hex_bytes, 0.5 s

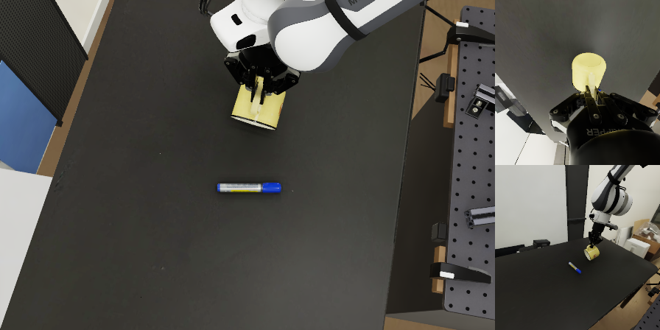R 21 843 398, -7 97 -23, 96 0 -29, 14. Camera 989, 0 95 30, 100 0 0

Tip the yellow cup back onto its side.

8FC801890808540800FFC
